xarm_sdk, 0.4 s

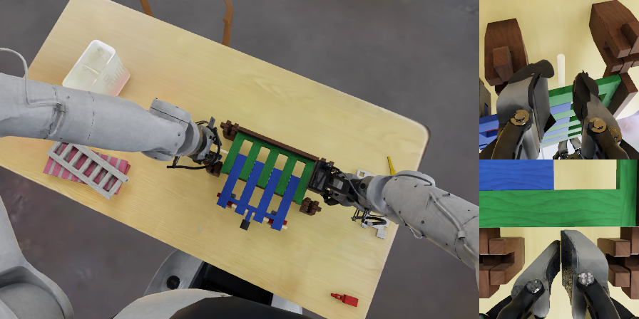R 412 -84 61, 0 64 -76, 100 1 0, 0. L 393 190 94, 24 -24 -94, 97 0 25, 15. Camera 204 42 920, 22 9 -97, 39 -92 0
right.set_servo_cartesian([411.8, -83.6, 61.5, 179.9, -40.1, 90.5])
right.set_gripper_position(0)
left.set_servo_cartesian([392.9, 190.4, 94.4, 165.0, 13.4, 86.6])
left.set_gripper_position(108)

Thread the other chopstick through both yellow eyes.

right.set_servo_cartesian([411.8, -83.7, 61.5, 179.9, -40.2, 90.4])
left.set_servo_cartesian([392.7, 191.9, 101.1, 164.9, 13.7, 86.2])
left.set_gripper_position(189)
